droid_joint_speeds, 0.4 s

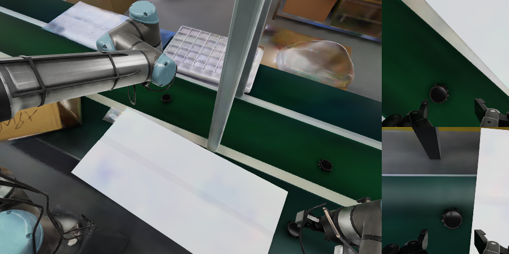R joints 83 -104 137 -124 -90 -6, 345 -292 113, 2 0 -100, 0 100 0, 69. L joints 75 -68 98 -120 -90 -58, 616 362 117, 2 1 -100, -68 73 -1, 70. Camera 160 9 759, 46 21 -87, 43 -90 1

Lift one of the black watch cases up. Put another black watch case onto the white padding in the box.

[0.00, 0.04, 0.03, -0.07, 0.00, 0.00, 0.21, 0.00, 0.03, 0.02, -0.05, 0.00, 0.00, 0.21]
